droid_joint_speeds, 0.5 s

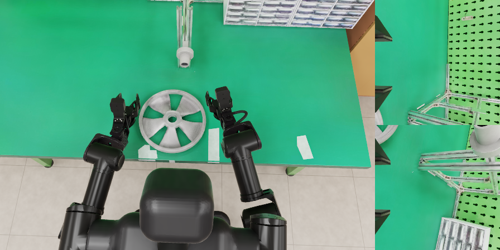R joints -12 -10 17 -101 -10 46 -3, 614 -130 131, 87 21 -44, 27 -96 9, 64. L joints 3 16 -8 -111 23 34 17, 569 229 144, 95 0 -31, 1 -100 2, 64. Camera -12 -25 1324, 37 1 -93, 5 -100 1

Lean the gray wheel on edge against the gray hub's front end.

[-0.79, 0.04, 0.40, 0.68, -0.30, 0.84, 0.21, 0.42, -0.42, -0.06, -0.01, 0.13, 0.38, 1.07, 0.21, 0.42]
